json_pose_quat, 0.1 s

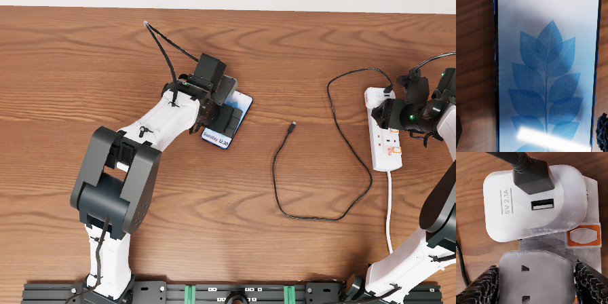R 423 -361 54, 46 23 -86, -3 -96 -27, 48. L 416 45 30, 24 -27 -93, -45 -88 14, 89. Camera 29 37 898, 33 -2 -94, 1 -100 2
{"right": {"position": [0.423, -0.361, 0.054], "rotation": [0.128, -0.964, 0.046, -0.230], "gripper": 0.048}, "left": {"position": [0.416, 0.045, 0.030], "rotation": [0.105, 0.959, -0.216, 0.149], "gripper": 0.089}}

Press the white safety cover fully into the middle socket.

{"right": {"position": [0.423, -0.359, 0.044], "rotation": [0.131, -0.964, 0.047, -0.226], "gripper": 0.003}, "left": {"position": [0.451, 0.027, 0.046], "rotation": [0.106, 0.957, -0.213, 0.163], "gripper": 0.090}}
